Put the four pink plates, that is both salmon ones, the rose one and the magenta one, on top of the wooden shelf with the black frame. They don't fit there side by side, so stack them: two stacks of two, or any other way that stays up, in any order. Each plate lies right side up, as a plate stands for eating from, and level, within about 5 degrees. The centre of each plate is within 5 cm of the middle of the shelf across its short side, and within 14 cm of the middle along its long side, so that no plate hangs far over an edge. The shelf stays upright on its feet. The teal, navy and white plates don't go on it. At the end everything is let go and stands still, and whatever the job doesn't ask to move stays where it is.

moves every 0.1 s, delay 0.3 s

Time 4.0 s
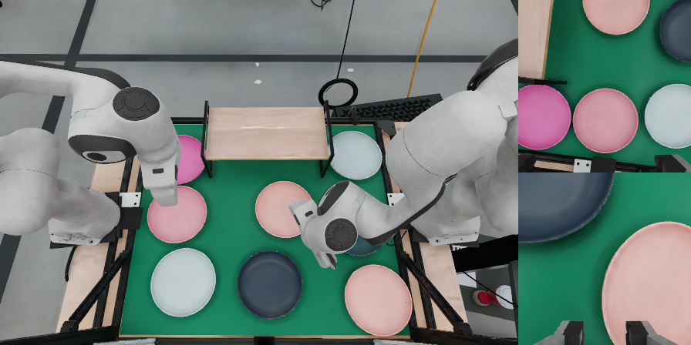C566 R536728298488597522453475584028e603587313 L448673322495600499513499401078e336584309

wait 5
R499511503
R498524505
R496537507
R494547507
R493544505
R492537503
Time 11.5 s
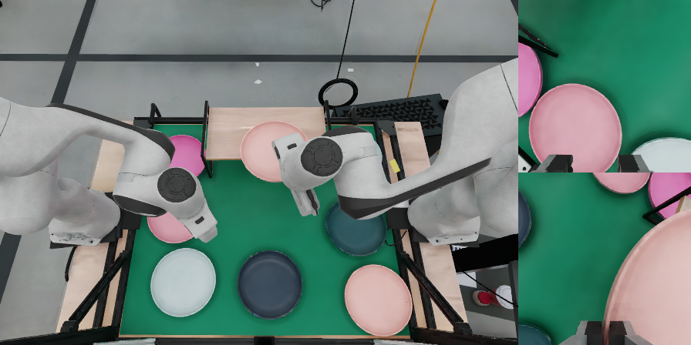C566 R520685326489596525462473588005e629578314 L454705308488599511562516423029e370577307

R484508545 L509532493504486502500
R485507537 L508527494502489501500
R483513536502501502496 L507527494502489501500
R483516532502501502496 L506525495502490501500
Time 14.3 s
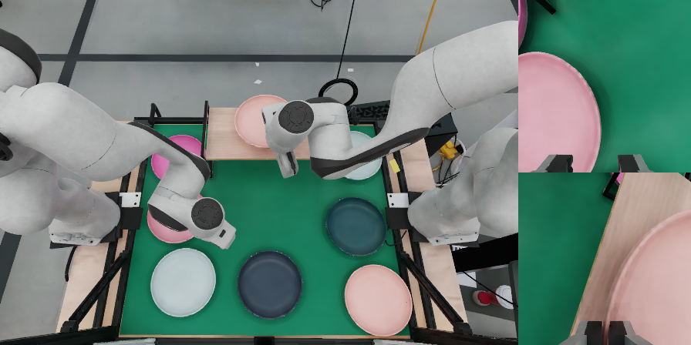C566 R513697355490595528469470590005e613583323 L457728303477597513583526450029e401584314

hold
hold
hold
hold
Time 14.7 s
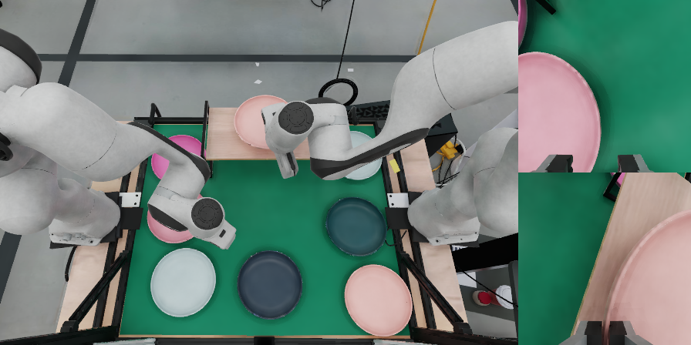C566 R513697355489595528468470590005e613583323 L457728303477597513583526450029e401584314

hold
R501506500 L497513503
R501513500 L494526506
R501521500 L491538507
R501528499 L488547506
R501528499 L488542504
R501525499 L490535501
R501517499 L495521499
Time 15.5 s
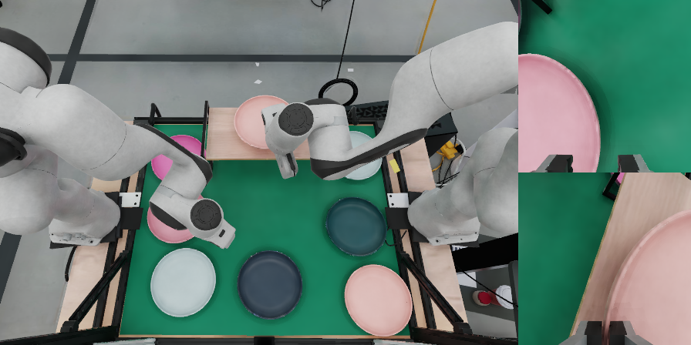C566 R513699355489595529468469590005e611584323 L456733305479597514583526450029e405586315

R500510499 L500511499
R500505499 L503504499
R500503499 L503501499
R500503499 L503501499
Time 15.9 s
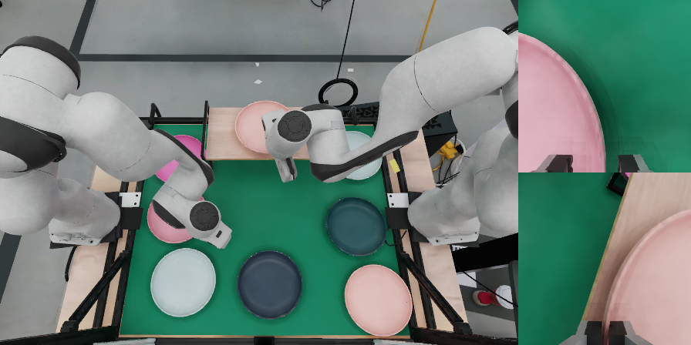C566 R513705355490595528468470590005e608585324 L452743306477596513582527450029e413591317

R500503499 L502501499
R500503500 L501501500
R500503500
R501502500
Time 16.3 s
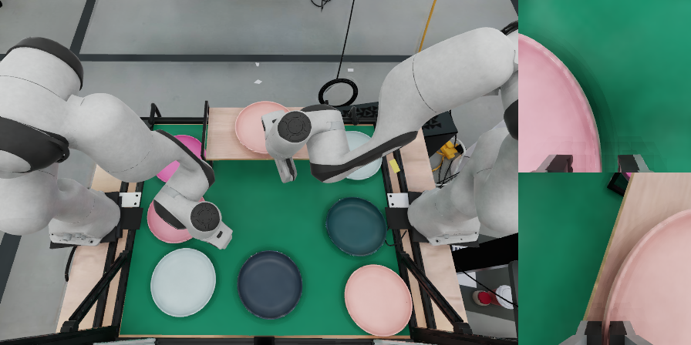C566 R513705355489595528468470590005e607585324 L453743306477596513583526450029e414592317

hold
R501501500500500500526 L500501500499500500470
R501501500500500500526 L500501500499500500470
R501501500500500500523 L500501500499500500485
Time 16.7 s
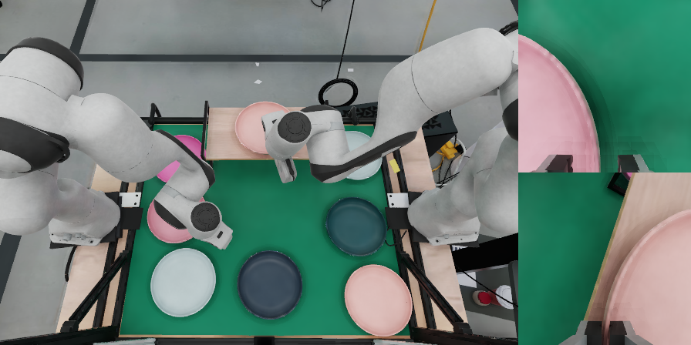C566 R513706355489595528468470590005e607586324 L453743306477596513583526450029e414592317

L500500500500500500495
L500500500500500500495
L500500500500500500495
hold
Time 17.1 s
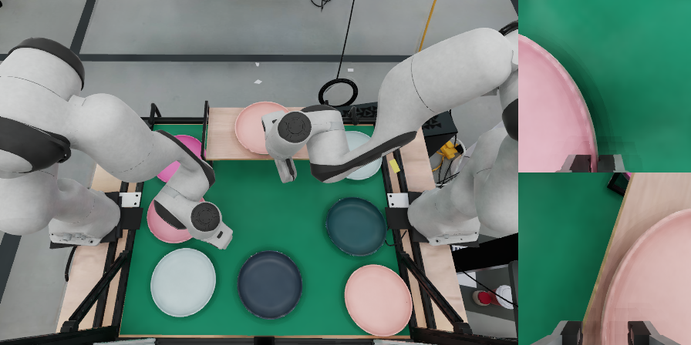C566 R513706355489595528468470590031e607586324 L453743306477597513583526450005e414592317

R501494498 L500495500
R501488496 L500490500
R503471491 L500477500
R505454487 L500463500
R509435481 L499445501
R513422477 L495432504
R514437481 L491442506
R514458486 L488458507
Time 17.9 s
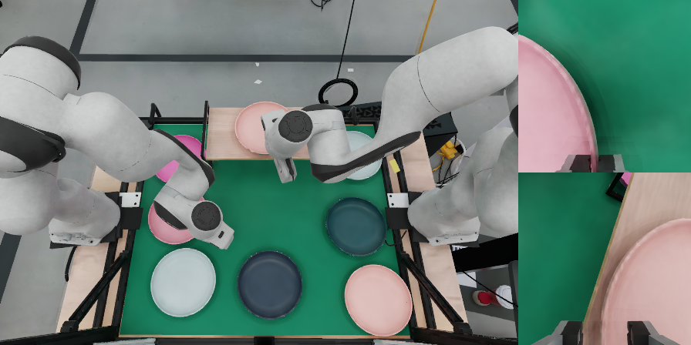C566 R512701354488595528469469590031e610584323 L455740305478597511583525451005e412590317

R513481492499499497500 L485475506
R512495496498499496500 L485487504
R510500497498499496500 L486493503500501503495
R508499497498499496500 L488493503500501503495
